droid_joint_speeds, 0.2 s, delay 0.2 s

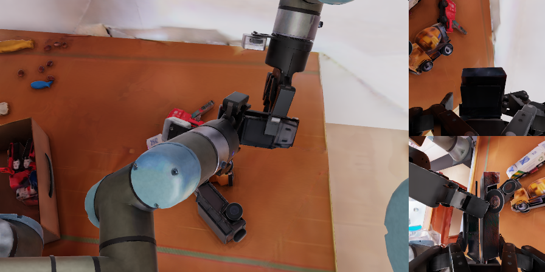R joints 100 -76 81 -60 -72 96, 379 -97 271, -61 21 -77, 79 6 -61, 50. L joints 11 -97 128 -157 -54 46, 379 -43 267, 68 -35 -64, 61 -23 76, 88. Camera -7 -16 856, 52 7 -85, 4 -100 -5

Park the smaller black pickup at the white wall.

[0.00, 0.00, 0.00, 0.00, 0.00, 0.00, 0.89, 0.00, 0.00, 0.00, 0.00, 0.00, 0.00, 0.46]
